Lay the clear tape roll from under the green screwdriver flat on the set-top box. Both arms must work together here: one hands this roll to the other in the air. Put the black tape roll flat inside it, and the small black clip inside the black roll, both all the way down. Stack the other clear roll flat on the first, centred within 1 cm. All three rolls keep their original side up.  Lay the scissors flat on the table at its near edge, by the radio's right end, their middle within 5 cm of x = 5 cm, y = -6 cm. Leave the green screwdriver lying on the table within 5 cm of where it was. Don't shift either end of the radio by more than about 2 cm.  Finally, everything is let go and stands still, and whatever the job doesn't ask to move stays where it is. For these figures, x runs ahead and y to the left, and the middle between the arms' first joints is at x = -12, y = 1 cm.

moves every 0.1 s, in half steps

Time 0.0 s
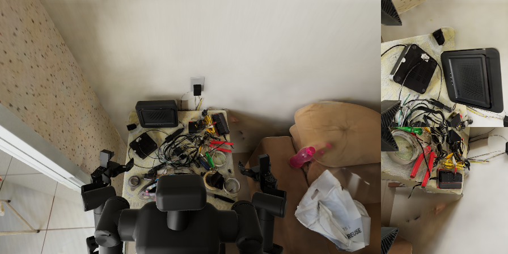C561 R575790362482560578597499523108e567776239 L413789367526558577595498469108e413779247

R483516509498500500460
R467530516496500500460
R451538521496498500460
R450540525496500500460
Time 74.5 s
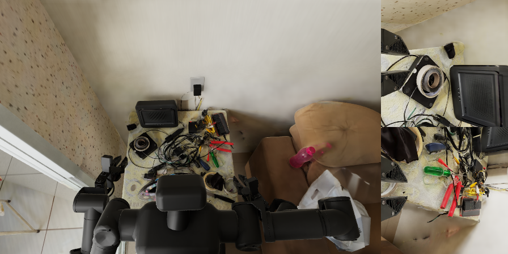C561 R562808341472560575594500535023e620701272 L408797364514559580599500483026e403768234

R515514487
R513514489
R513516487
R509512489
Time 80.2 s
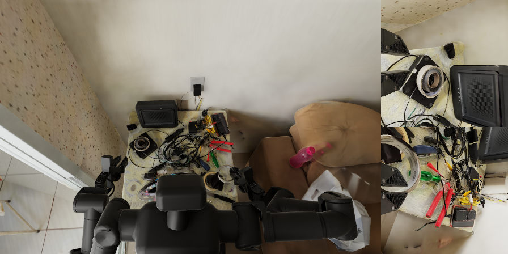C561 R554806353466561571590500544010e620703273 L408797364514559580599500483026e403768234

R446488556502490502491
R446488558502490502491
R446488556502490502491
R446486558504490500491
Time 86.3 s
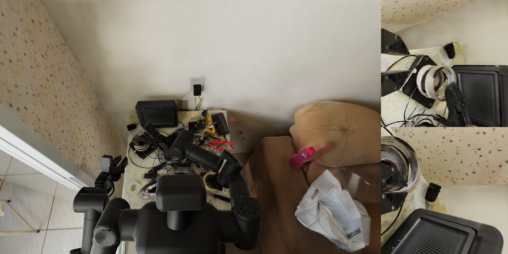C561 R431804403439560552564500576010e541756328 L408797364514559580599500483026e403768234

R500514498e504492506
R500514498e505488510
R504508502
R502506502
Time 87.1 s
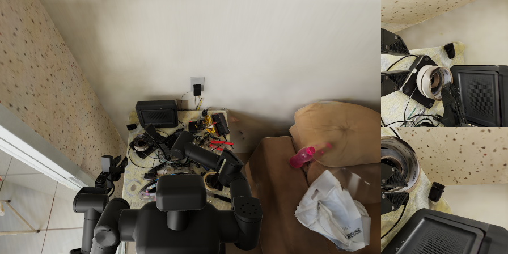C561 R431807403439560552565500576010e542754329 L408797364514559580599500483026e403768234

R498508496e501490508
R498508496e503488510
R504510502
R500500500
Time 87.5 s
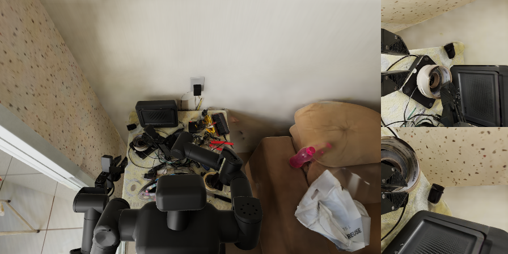C561 R430808403438559552564500577010e542753330 L408797364514559580599500483026e403768234

R500500500
hold
hold
hold
R500502500500500502522
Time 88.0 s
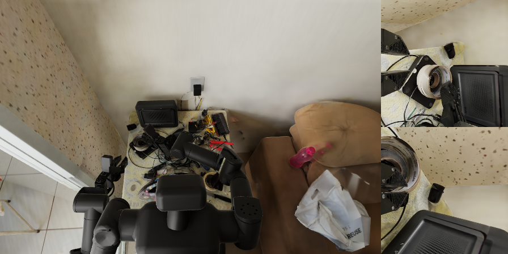C561 R430807403438559552564500577011e542753330 L408797364514559580599500483026e403768234

R500502500500500502521
R502502500500500500518
R500500500500500500507
hold
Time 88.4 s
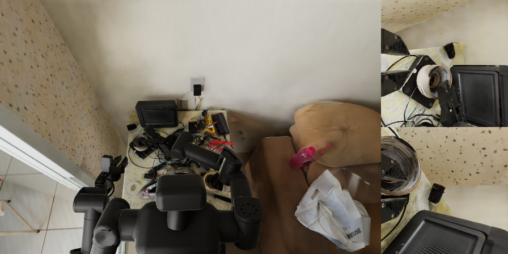C561 R430808403438560552564500577029e542753330 L408797364514559580599500483026e403768234

hold
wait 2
R513482487
R528466476
R538456471
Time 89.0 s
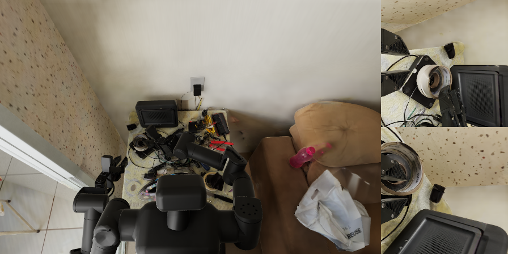C561 R434804400439560552564500576029e547753330 L408797364514559580599500483026e403768234

R542454471
R544456471
R548460473
R552462472
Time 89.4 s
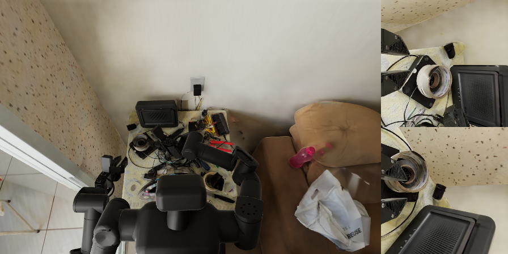C561 R443795394438559552564500577029e559753328 L408797364514559580599500483026e403768234

R552462472
R550464475
R548464475
R529480486
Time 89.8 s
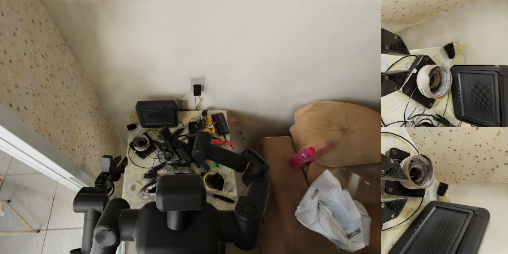C561 R453788389438559552564500577029e568751326 L408797364514559580599500483026e403768234

R510492497
hold
hold
hold
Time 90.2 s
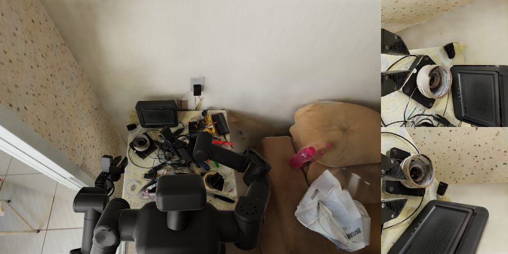C561 R454788389438559552564500577029e569751326 L408797364514559580599500483026e403768234

hold
hold
hold
hold
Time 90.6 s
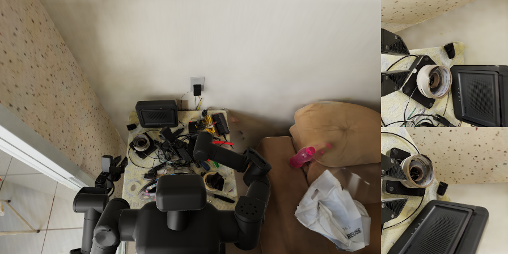C561 R454788389438559552564500577029e569751326 L408797364514559580599500483026e403768234

hold
hold
hold
hold
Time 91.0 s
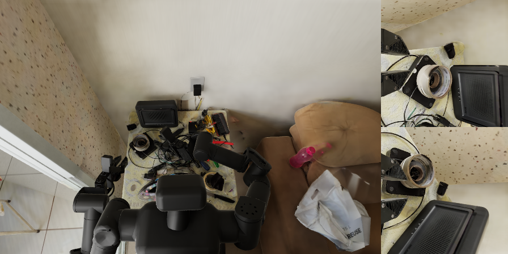C561 R454788389438559552564500577029e569751326 L408797364514559580599500483026e403768234

done
